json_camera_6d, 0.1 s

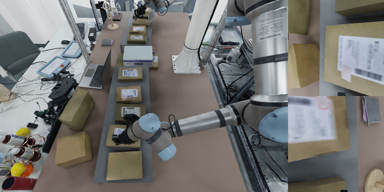R -95 -897 1541, -56 42 71, -82 -42 -39, 0. L -143 255 723, -56 49 67, 83 31 47, 1. Camera 918, 0 -58 -81
{"right": {"position": [-0.095, -0.897, 1.541], "rotation": [-0.131, 0.806, -0.578, -0.819, -0.416, -0.394], "gripper": 0.000}, "left": {"position": [-0.143, 0.255, 0.723], "rotation": [-0.026, -0.816, 0.577, 0.827, 0.307, 0.471], "gripper": 0.001}}

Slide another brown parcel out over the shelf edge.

{"right": {"position": [-0.141, -0.940, 1.587], "rotation": [-0.192, 0.799, -0.570, -0.848, -0.427, -0.313], "gripper": 0.000}, "left": {"position": [-0.200, 0.335, 0.678], "rotation": [-0.050, -0.815, 0.577, 0.859, 0.259, 0.441], "gripper": 0.000}}
